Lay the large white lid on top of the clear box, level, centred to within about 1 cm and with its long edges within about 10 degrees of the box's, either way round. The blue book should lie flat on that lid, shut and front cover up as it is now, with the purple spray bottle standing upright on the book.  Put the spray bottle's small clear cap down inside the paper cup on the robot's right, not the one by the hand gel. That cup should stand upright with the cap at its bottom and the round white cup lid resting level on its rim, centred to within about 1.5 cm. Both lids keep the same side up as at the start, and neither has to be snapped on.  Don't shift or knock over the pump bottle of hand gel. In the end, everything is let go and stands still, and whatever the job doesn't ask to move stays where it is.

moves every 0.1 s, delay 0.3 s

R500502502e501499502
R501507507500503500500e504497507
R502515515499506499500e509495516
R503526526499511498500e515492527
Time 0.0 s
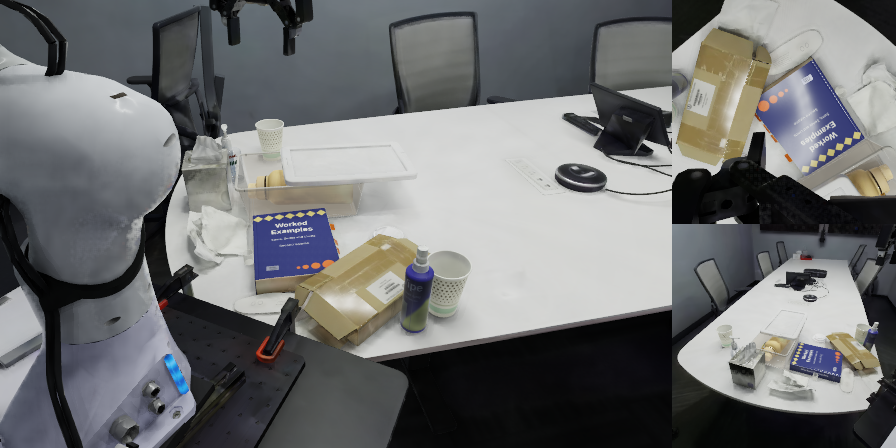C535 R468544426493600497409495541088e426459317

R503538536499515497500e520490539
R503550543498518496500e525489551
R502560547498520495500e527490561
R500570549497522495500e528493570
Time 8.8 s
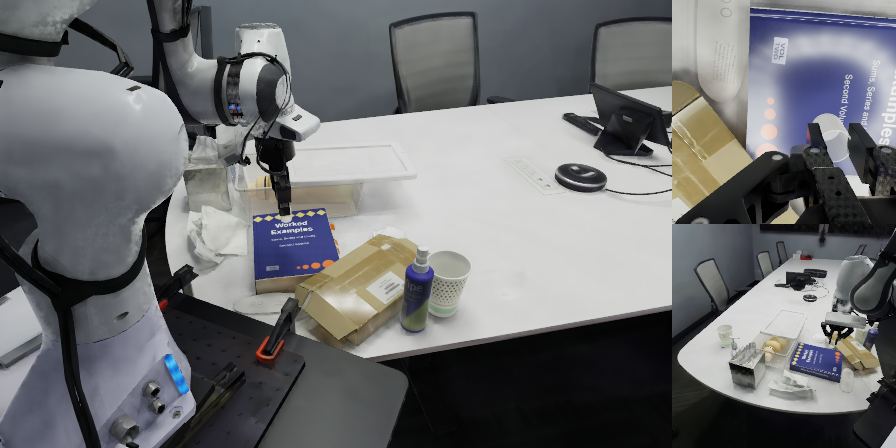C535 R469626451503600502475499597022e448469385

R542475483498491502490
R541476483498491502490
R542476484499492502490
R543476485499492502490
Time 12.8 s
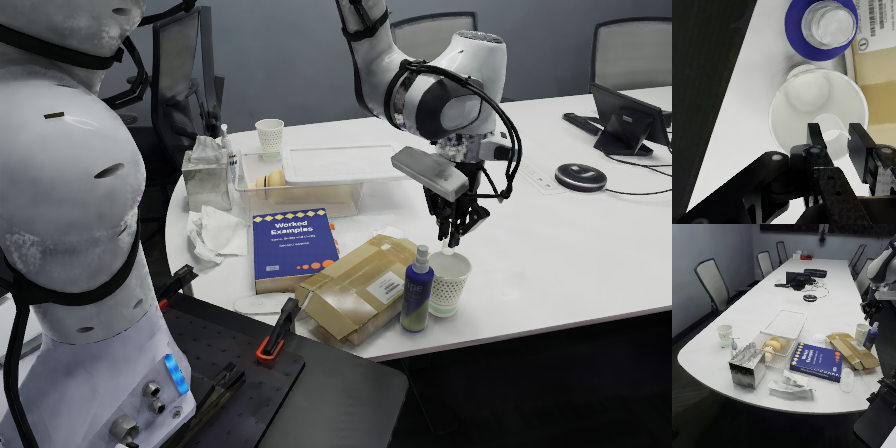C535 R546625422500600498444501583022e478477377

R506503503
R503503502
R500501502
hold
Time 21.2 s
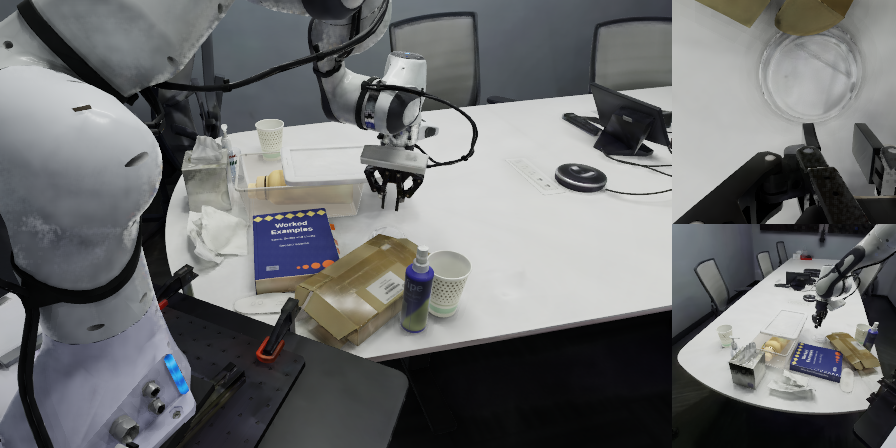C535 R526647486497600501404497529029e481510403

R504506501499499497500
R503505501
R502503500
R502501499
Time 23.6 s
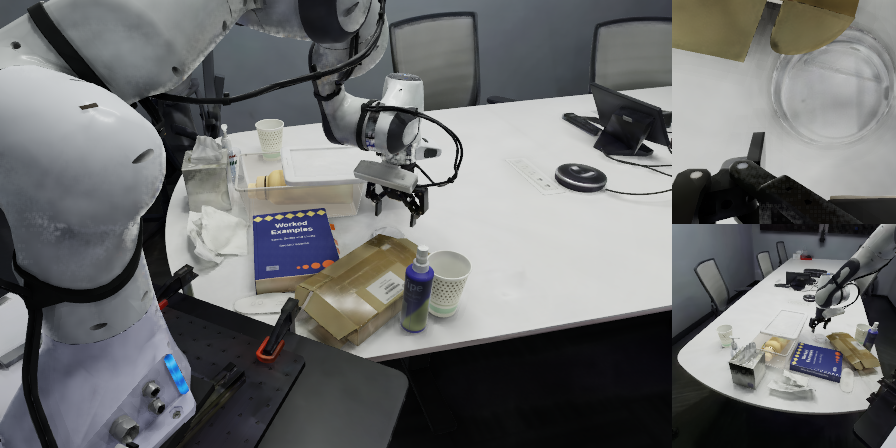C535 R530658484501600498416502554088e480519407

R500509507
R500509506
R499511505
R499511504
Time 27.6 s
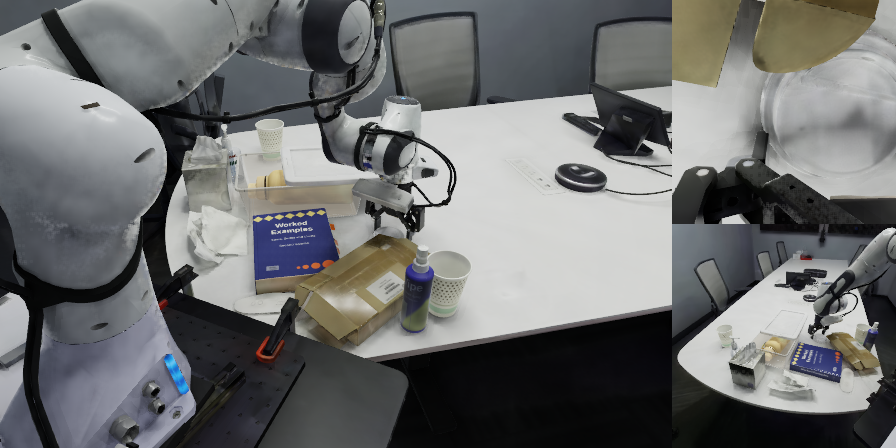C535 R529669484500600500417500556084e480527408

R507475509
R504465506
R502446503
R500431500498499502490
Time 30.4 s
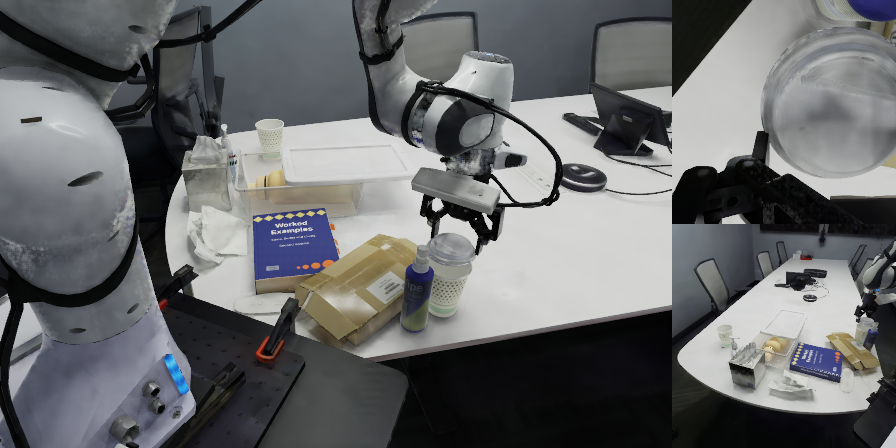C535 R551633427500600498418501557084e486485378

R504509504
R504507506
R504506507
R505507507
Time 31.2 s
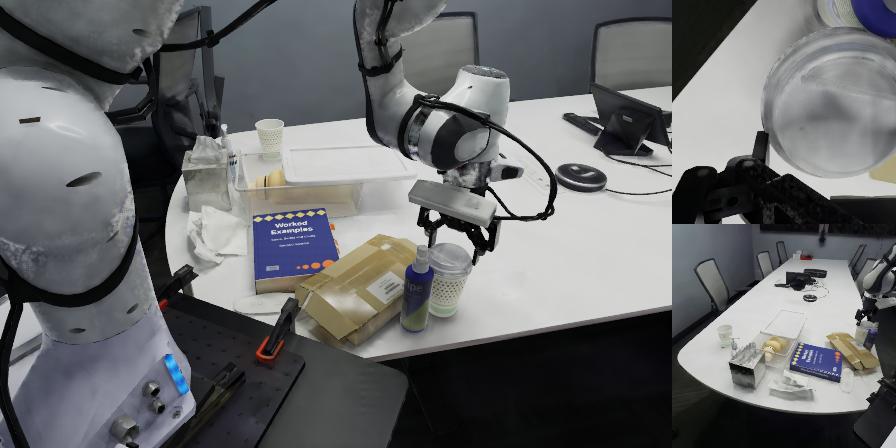C535 R550638426500600498418501557084e488487378

R506503508
R506502508
R506501508
R506501508
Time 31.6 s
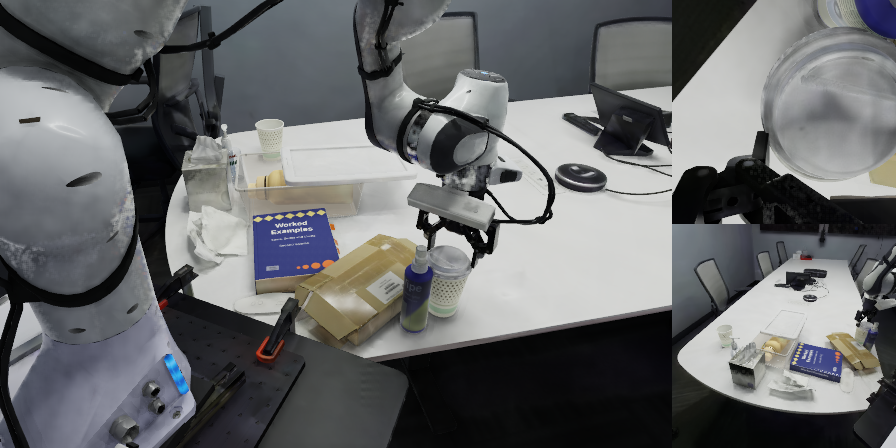C535 R550639426500600499418500557084e488488379

R506502508
R505502506
R504502504
R502501501
hold
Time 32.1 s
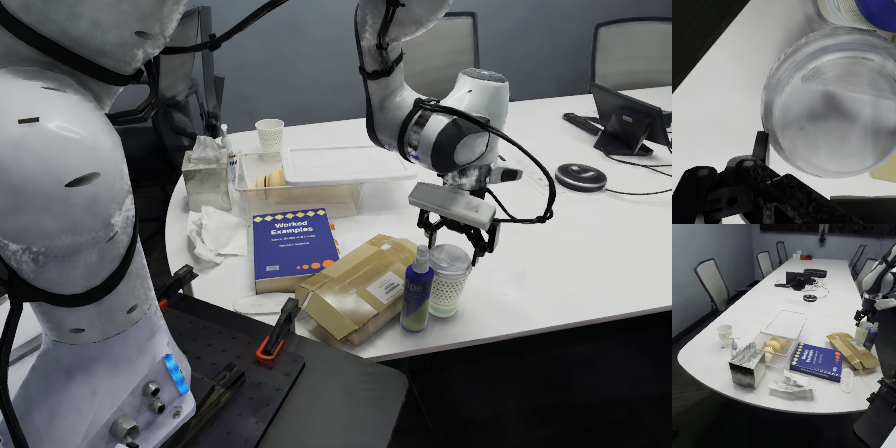C535 R550639427500600499417500556084e489488379

hold
R498498499
R498498499
R498498499
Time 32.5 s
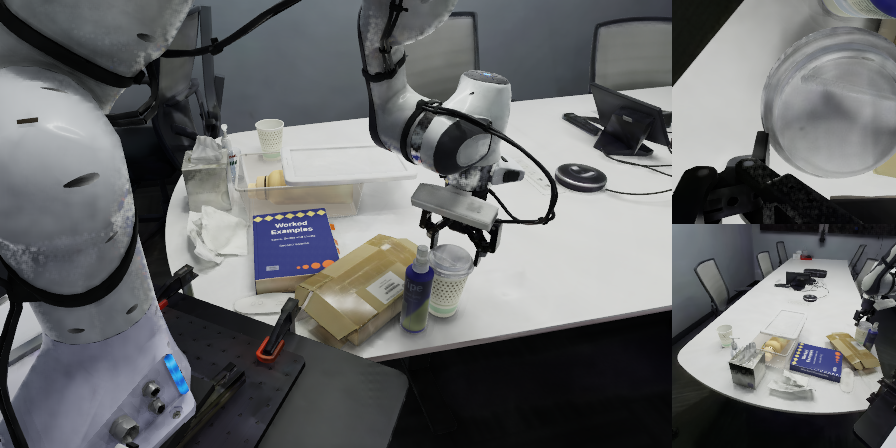C535 R551640428500600500417500556084e490490379

R498499499
R499499499
R499499499
R499499499
R499499499500500500514
R499499499500500500505
R498499499500500500505
R499499499
R498499499
R498499499
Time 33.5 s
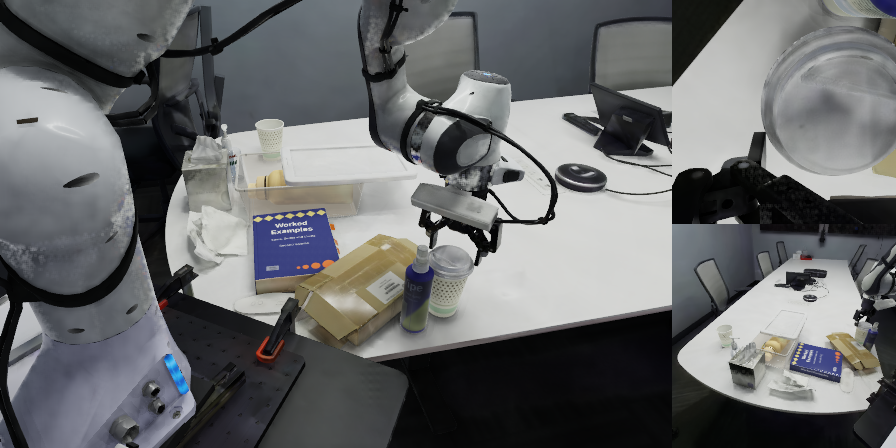C535 R551640428500600500417500556088e490490379

R499499499
R499499499
R498499499
R499499499
R499497499
R499494499
R499488499
R499483499
R492466505500498500500
R484452512499497501500
R474455521499494501500
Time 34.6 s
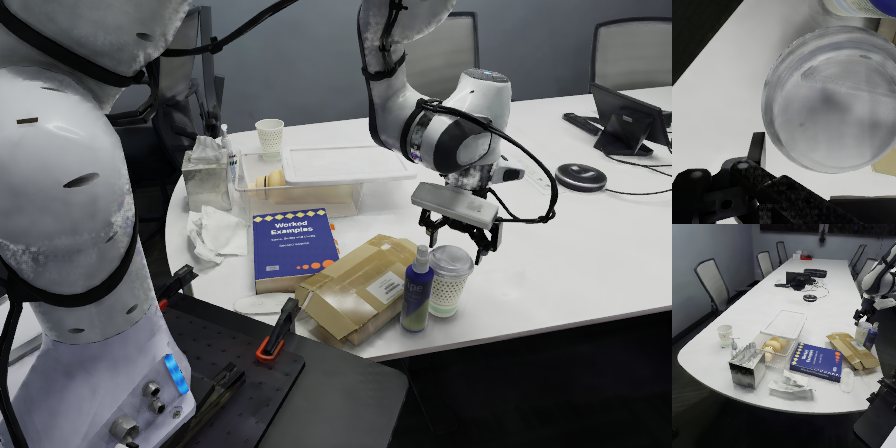C535 R552639428500600500417500556088e489488379

R467464526499492500500
R463477528499491499500
R461488529499491499500
R463494529499491499500
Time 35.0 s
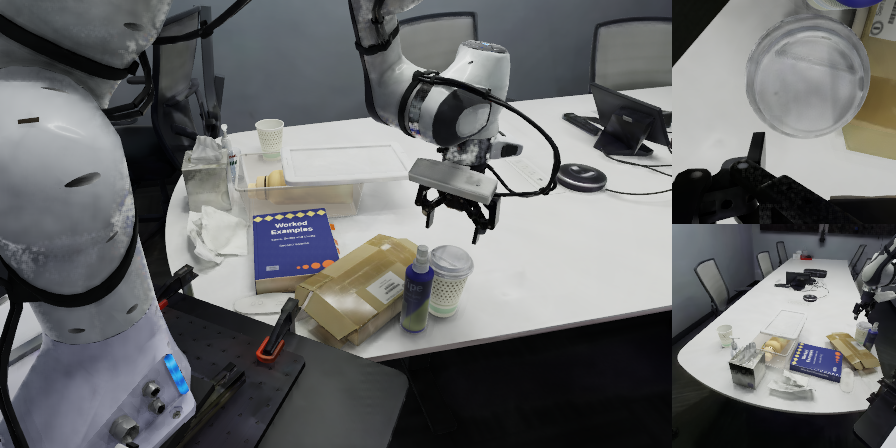C535 R548628433499600501415499553088e484483377

R466496529498492499500
R468495529498492498500
R468494529498492498500
R468493530498493498500
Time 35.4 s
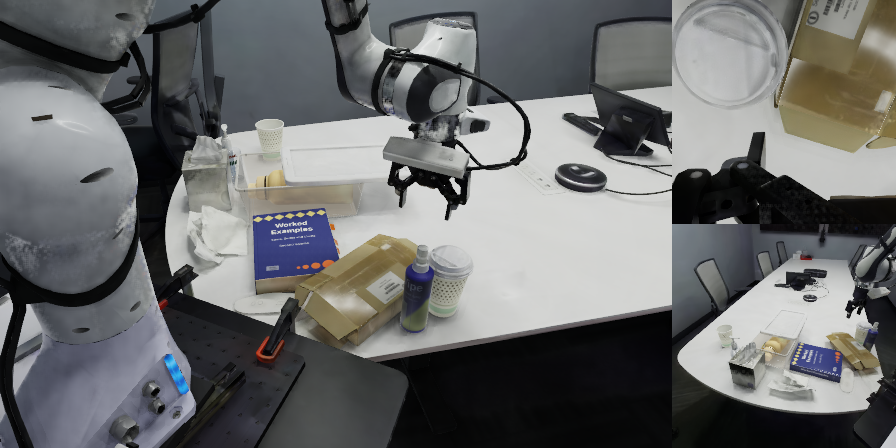C535 R536624443498600501410498544088e479479379

R468493530498493498500
R469493530498493498500
R470493531499493498500
R470493532499492498500
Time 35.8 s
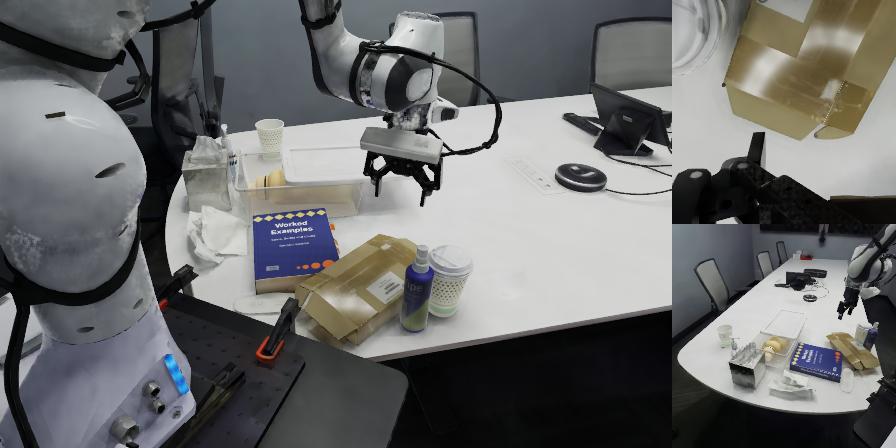C535 R525623452498600501406498535088e475478382

R471493533499492498500
R472494535498493497500
R473494536498493497500
R473494538498493497500
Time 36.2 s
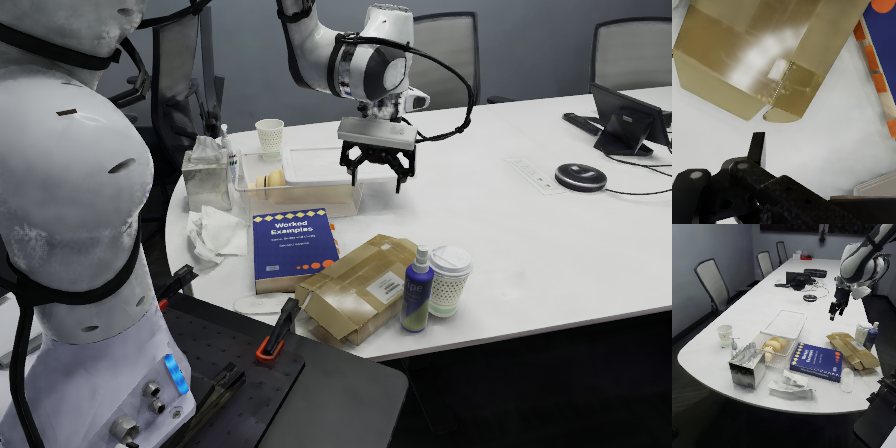C535 R514621461498600501403497526088e471478385

R473496538499493498500
R474497539499493498500
R474500540499493498500
R475502540499493498500
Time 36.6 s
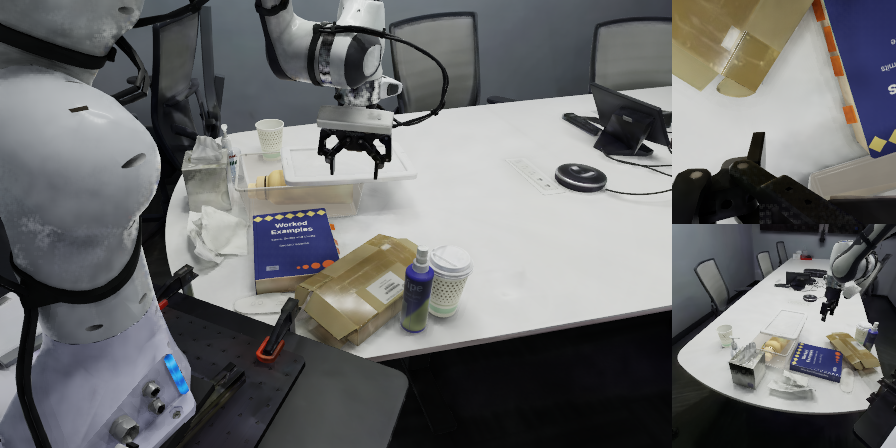C535 R503619471498600501401498517088e468478387

R474503542499493498500
R474504543499493498500
R474504543499493497500
R473504544499493497500
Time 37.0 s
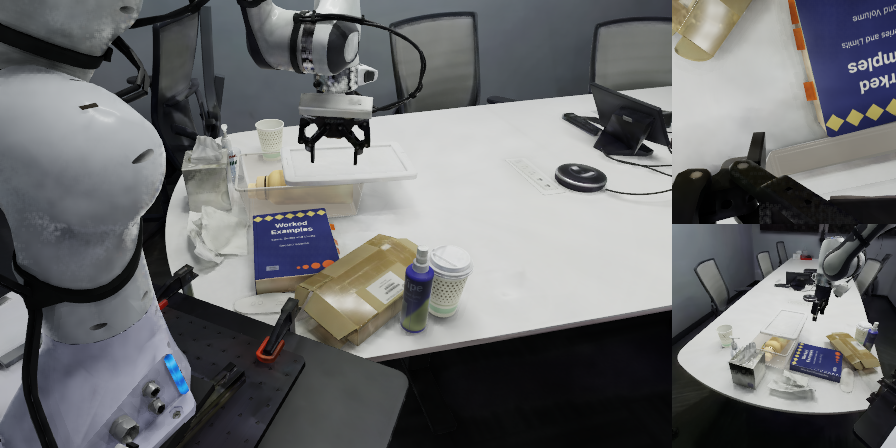C535 R492616480498600501400498507088e465478390

R473504544499493497500
R473504544499493498500
R475504543499494498500
R479505540499495498500
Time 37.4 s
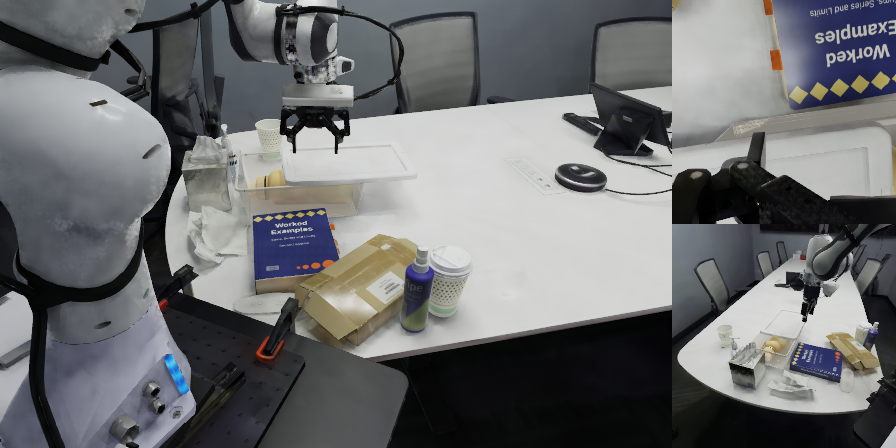C535 R481614490498600500400498497088e462481395

R484506536500495497500
R488507531500496497500
R492508527500497497500
R496508522
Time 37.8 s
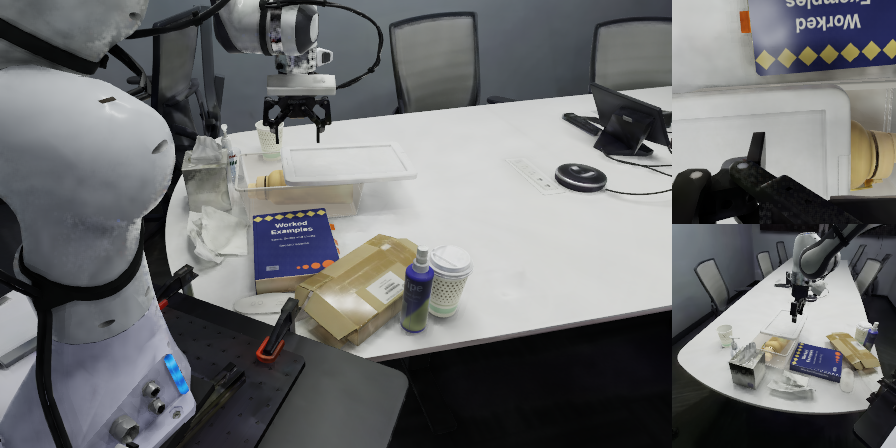C535 R472613498498600500401498490088e460484398

R497508520
R498508518499499498500
R498507517
R498507517
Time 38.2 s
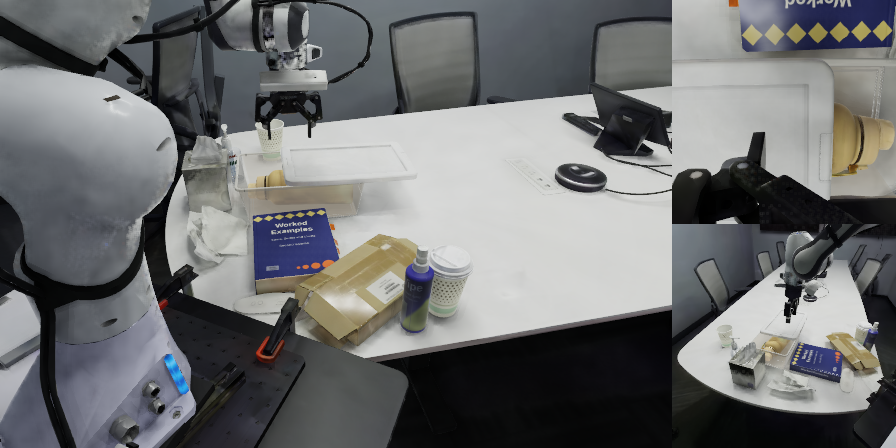C535 R467613504498600500401498485088e458486401

R498507517500499498500
R498508517
R500508514
R502508512499499497500
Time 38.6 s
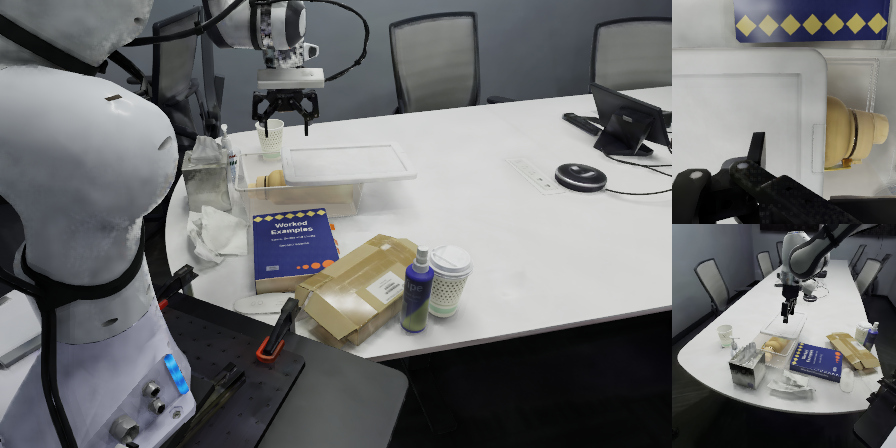C535 R465612506498600500401498484088e458488403

R504508510499499497500
R505508510
R505508510
R505508509
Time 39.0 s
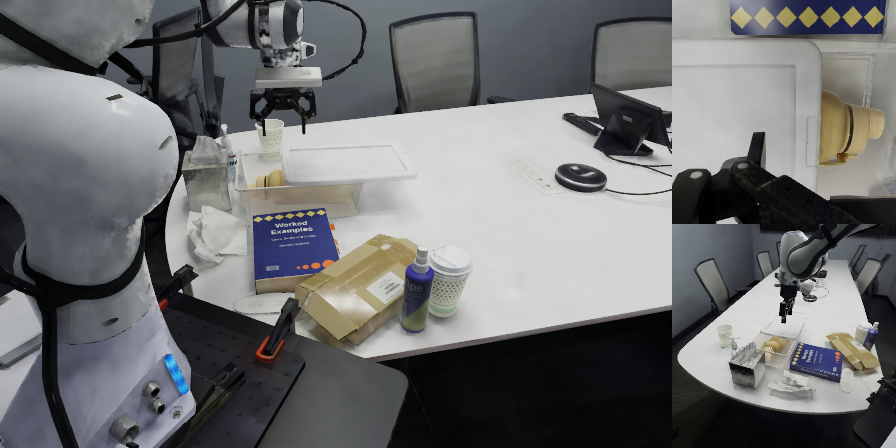C535 R464612508498600500402498483088e457488404

R503508508
R502506506
R501503504
R501500502
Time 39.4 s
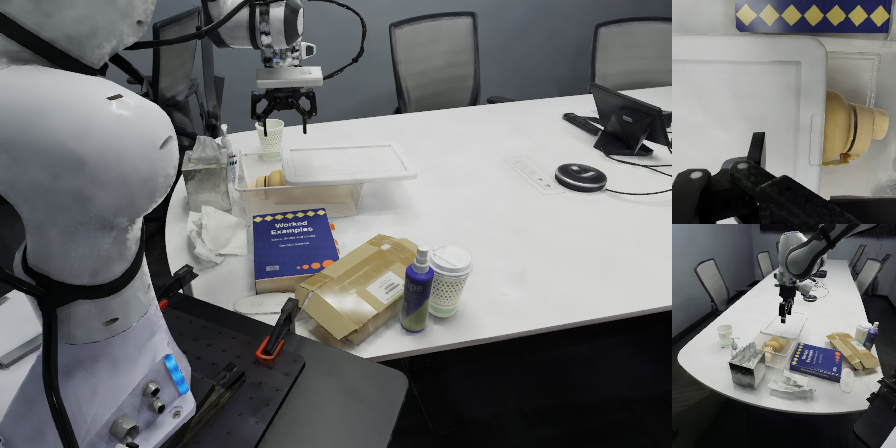C535 R464613509499600499402499481088e457490404

R501498500
R502498498
R501498498
R501499497
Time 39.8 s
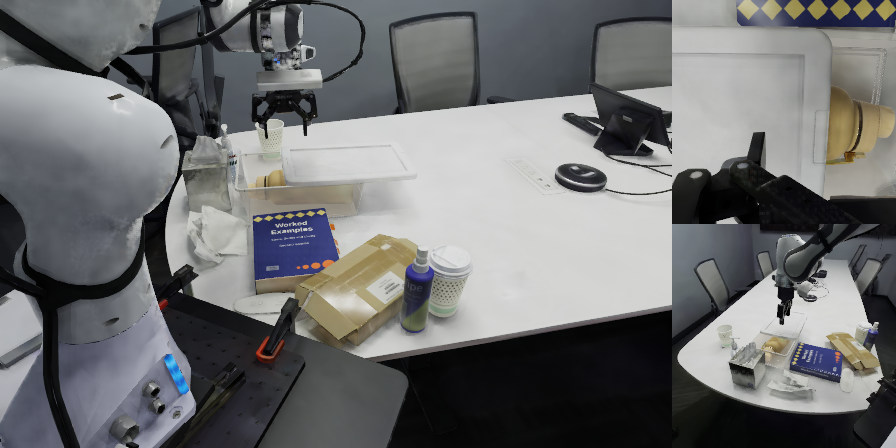C535 R464615511500600499402500482088e457492406

R500499497
R500499498
R499499498
R499498498
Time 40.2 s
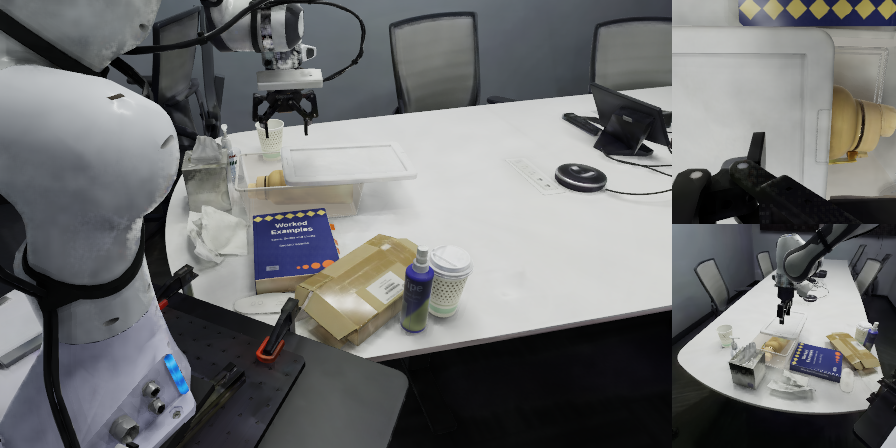C535 R465615511500600499402500482088e457492406

R500498498
R500498498
R500498498
R497509508500500500461
R494520518500500500461
R492530527500500500465
R494529526500500500476
R496535524500501500486
R500536519
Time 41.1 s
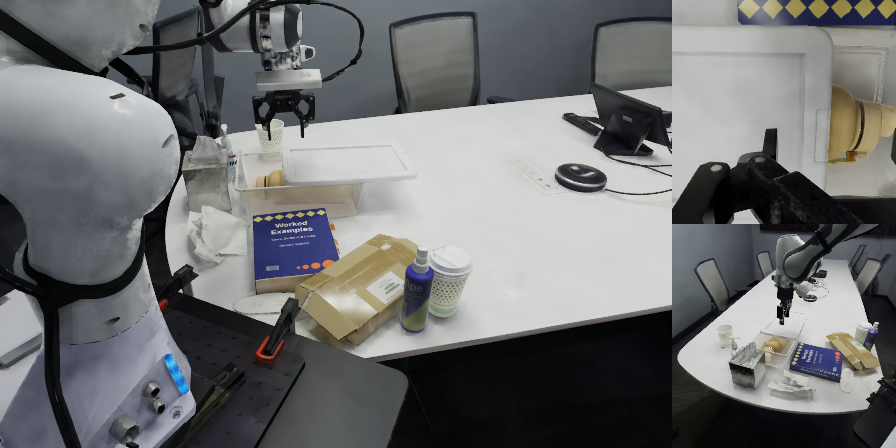C535 R464616511500600499402500482069e457493407

R502535517
R502532516
R501528516
R501524515
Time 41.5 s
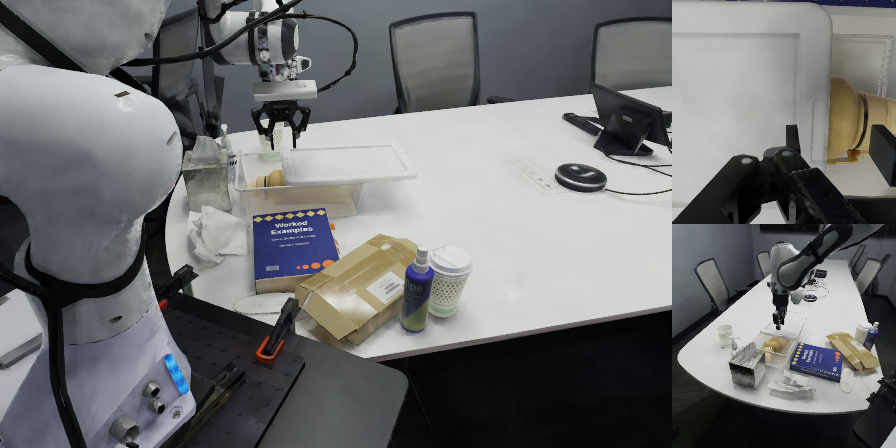C535 R462623515501600498402500483050e456500411

R501521514
R501517513
R501515512
R501515512
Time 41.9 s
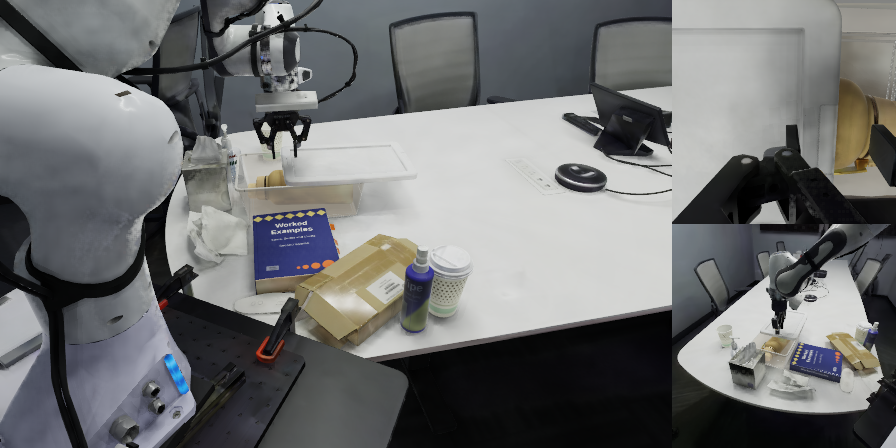C535 R462629516501600497401500483050e456505414

R501515511
R501516511
R501516510
R501515510503500501500
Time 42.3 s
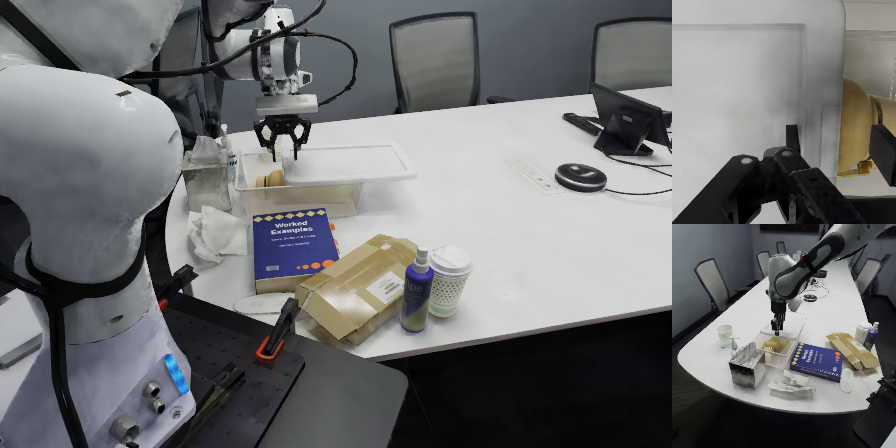C535 R462631517501600497401500483050e456507415

R501513511503500501500
R501511511503500501500
R501510511503500501500
R501509511503500501500
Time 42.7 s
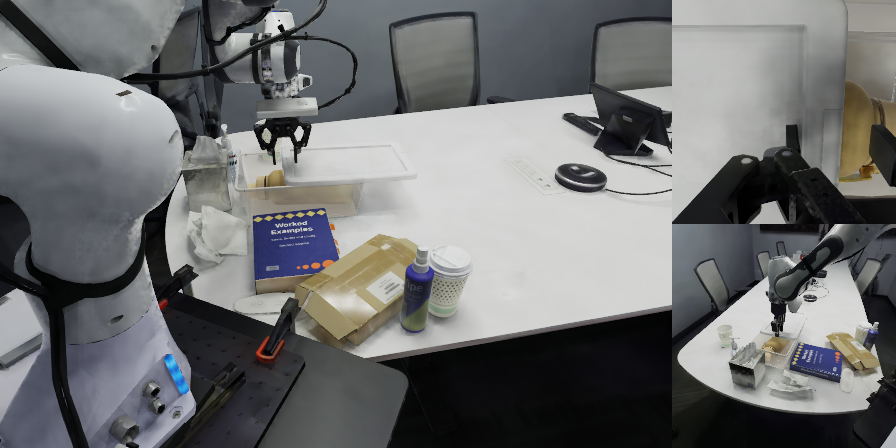C535 R462633517501600497401500483050e456508415

R501509511503500501500
R501509510
R500507507
R500504504
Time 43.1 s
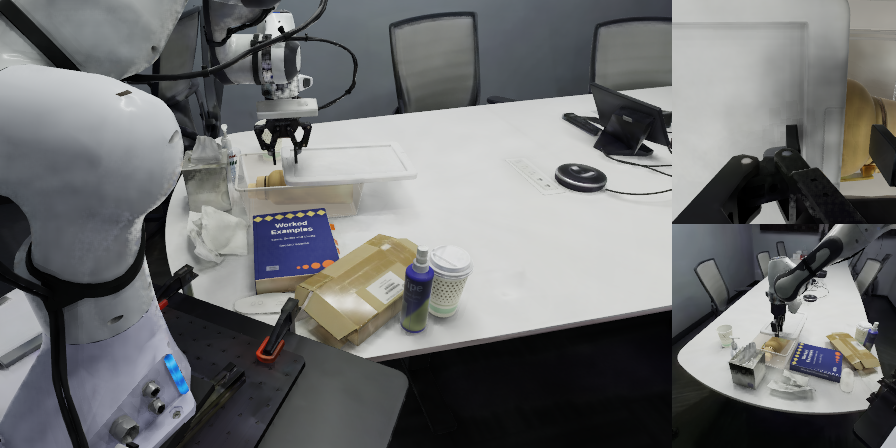C535 R462634517500600497401500483050e456509415

R500501502
hold
hold
R499499499
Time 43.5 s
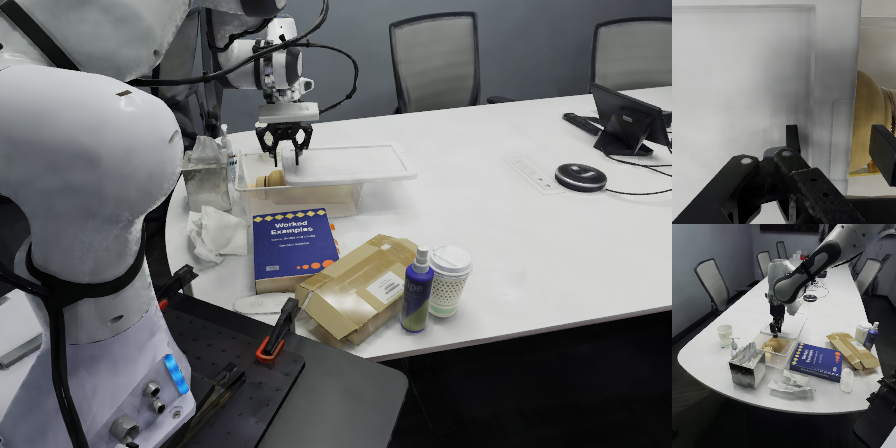C535 R462636520500600499401500484050e456511416

R499499499
R499499498
hold
hold
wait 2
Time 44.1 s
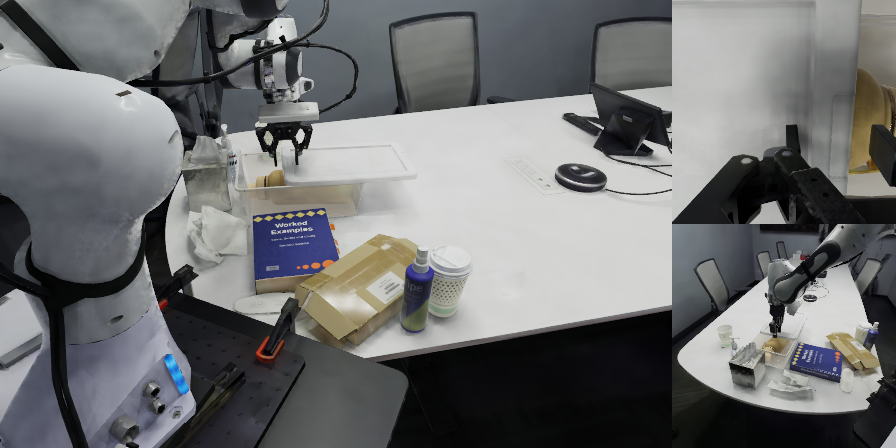C535 R462636520500600500401500483050e456511416

hold
R499500498
R499500498500500500460
R500500498500500499460
R499500498500500500460
R498501497500500500464
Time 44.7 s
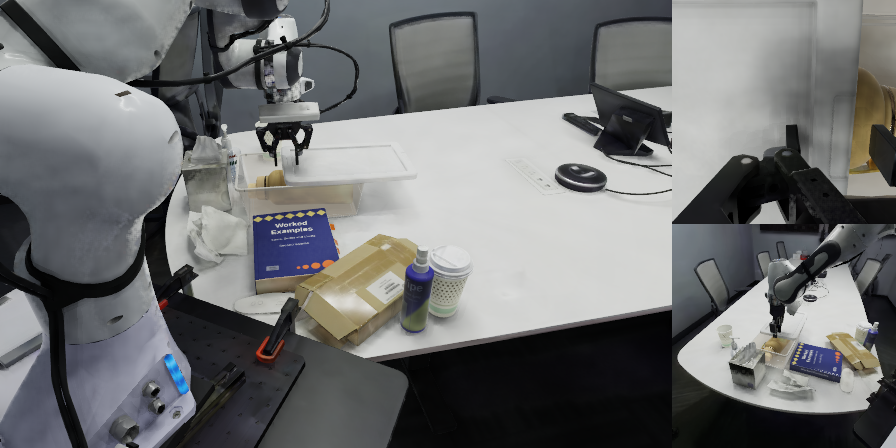C535 R462636520500600500401500483050e456511416

R498502497499500500472
R498502497499500500472
R498502497499500500472
R498502497
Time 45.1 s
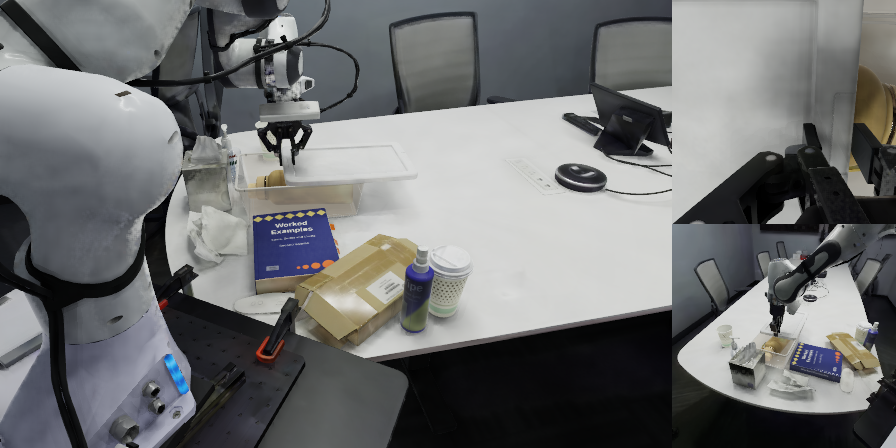C535 R463635520500600500402500483028e456511416

R498502497
R498502497
R498502497
R498501497
R499501497
R499501497
R499501497
R499501497
R499501497
R499501497
R499501497
R499501497
R499501497
R499501497
R499501497
R499501497
R493490497500502499490
R487478496501503498490
R473478495501503498490
R463479495501503498490
R459481496502503498490
R458483498502503498490
R462484500503503498490
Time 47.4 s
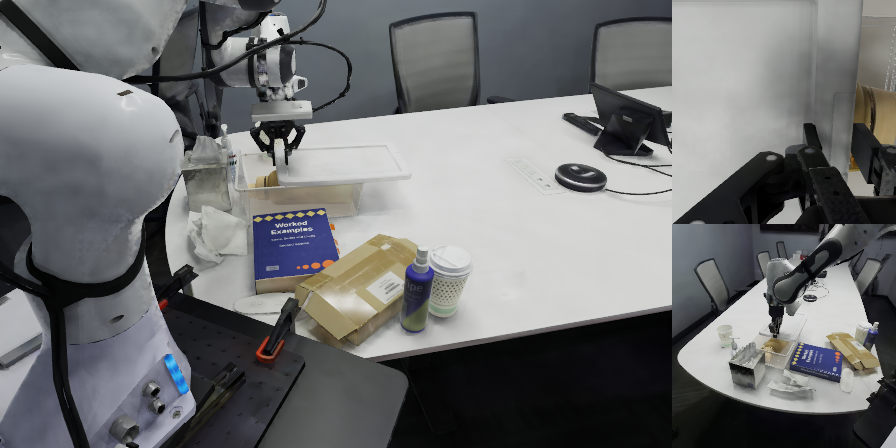C535 R457634518500600499401500483028e454509416

R468484501503503498490
R477484503503503498490
R484488504503503498490
R490491506503503498490
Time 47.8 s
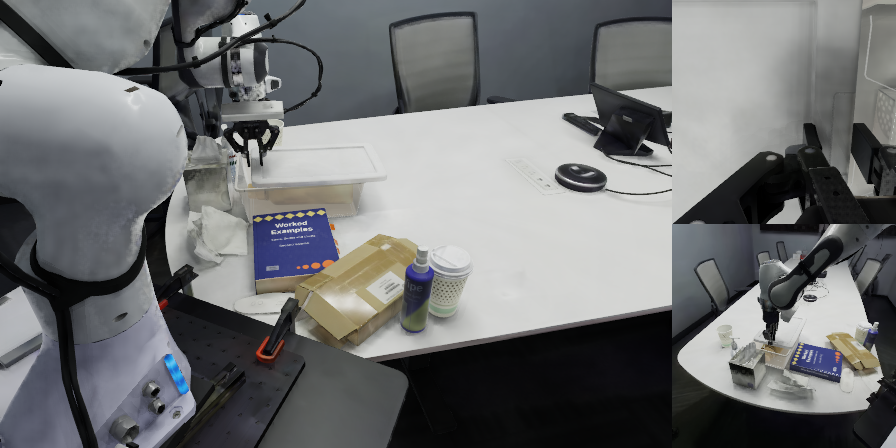C535 R441634516500600499401499483028e449505416

R494493506503503498490
R496494507502503498490
R497495507502503498490
R499495507502503498490
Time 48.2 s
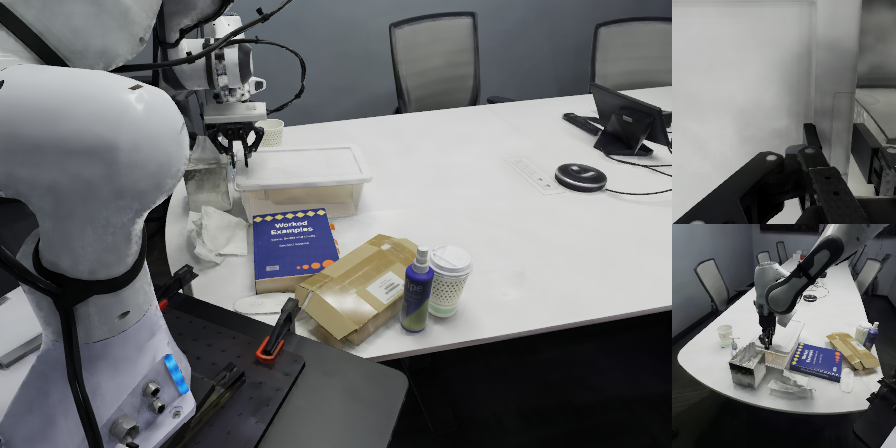C535 R433634514499600499401499483028e445504416

R500495507502502498490
R501496508502502498490
R502498508502502498490
R502501508502502499490
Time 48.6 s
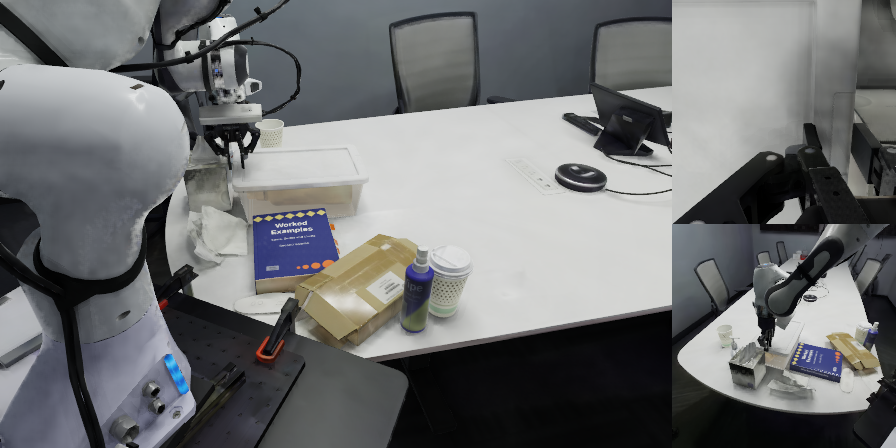C535 R431635514500600499401500483028e445504416

R502502508502502499490
R502504508502502499490
R502504509502502499490
R502503509502502499490
R502503509502502499490
R502503509502503499490
R502503509502503499490
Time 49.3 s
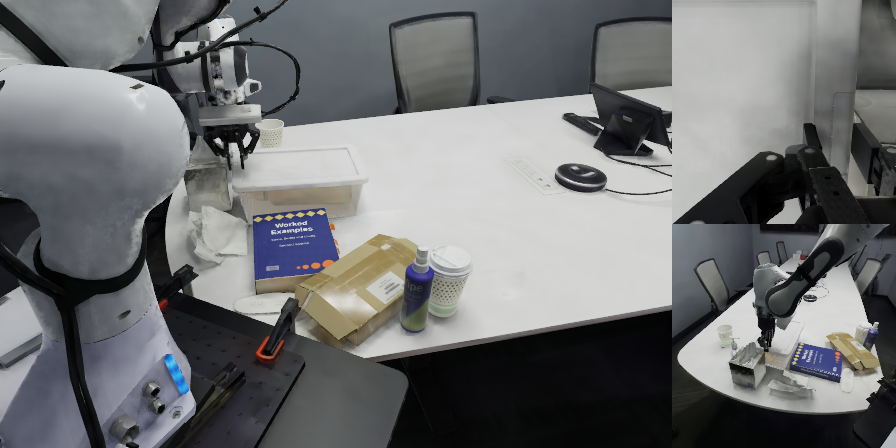C535 R431635514500600499401500483027e444504416

R502503509502503499490
R502502508
R503501508
R503500507
R503499506
R502498506
